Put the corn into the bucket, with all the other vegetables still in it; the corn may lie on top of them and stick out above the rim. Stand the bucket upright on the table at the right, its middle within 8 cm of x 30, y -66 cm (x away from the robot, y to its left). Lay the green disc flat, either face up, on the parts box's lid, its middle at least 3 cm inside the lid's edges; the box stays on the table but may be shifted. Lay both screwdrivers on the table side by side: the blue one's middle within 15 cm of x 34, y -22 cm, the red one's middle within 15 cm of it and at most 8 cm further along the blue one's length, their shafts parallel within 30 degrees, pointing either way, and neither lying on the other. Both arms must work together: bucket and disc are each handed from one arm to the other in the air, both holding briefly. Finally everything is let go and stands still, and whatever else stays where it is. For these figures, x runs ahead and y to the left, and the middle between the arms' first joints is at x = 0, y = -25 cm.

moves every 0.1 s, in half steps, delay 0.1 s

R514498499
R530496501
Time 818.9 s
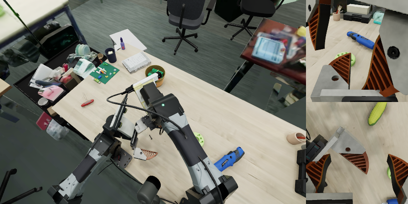C561 R501654308492597522585495553109 L507658289598505480480497402108

R554490500
R577478504
R589472500508508504500
R587466494512512506500
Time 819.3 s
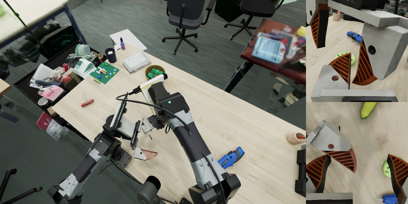C561 R511657309495598517585495552109 L507658289598505480480497402108

R581476489514518509500
R577490487514522509500
R578504486512526506500
R581512486512530503500
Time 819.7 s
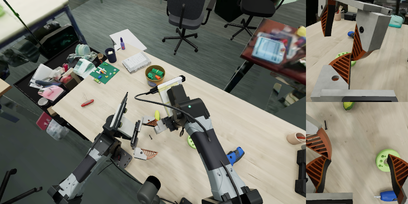C561 R524659307494598521590496543109 L507658290598505481481497402108

R579518483511532505500
R578518481511532505500
R576520482512534503500
R572522483512534503500
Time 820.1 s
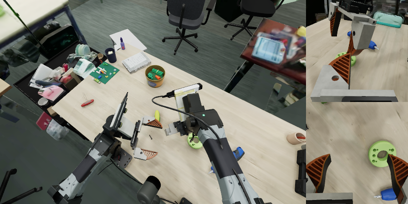C561 R536666305496597524596497529109 L507658289598505480480497402108

R569524483512534503500
R569528483511534502500
R567530484511534502500
R563530484510532503500
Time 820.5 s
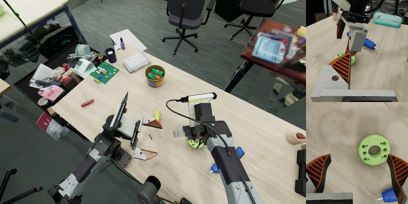C561 R547675302499596527599498513109 L507658289598505480480497402108

R546514489508524501500
R537510493510522500500
R529506499513518501500
R530506498510520500500
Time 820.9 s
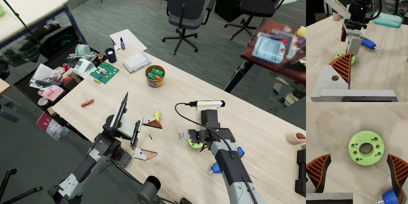C561 R554682300501596528600498501109 L507658289598505480480497402108

R529504496510518500500
R524498500510516500500
R519496499509514499500
R515494504509512499500
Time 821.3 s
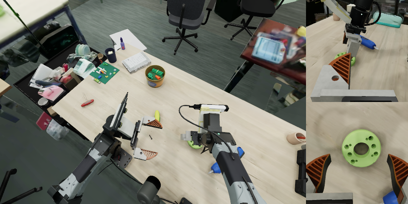C561 R557686299502596528600499495109 L507658289598505480480497402108

R514494505510512497500
R515496504509512499500
R516496501509512499500
R515490504509510499500
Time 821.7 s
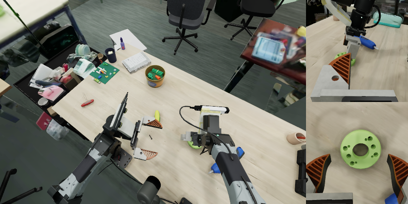C561 R557689299503596529600500492109 L507658289598505480480497402108

R512486503508508497500
R512482506508506497500
R512482506508506497500
R512482506509506499500
R512482506509506499500
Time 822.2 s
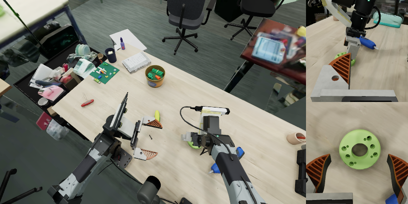C561 R558690299503596529600500490109 L507658289598505480480497402108

R511484505506506498500
R507488503
R504494502
R502494503
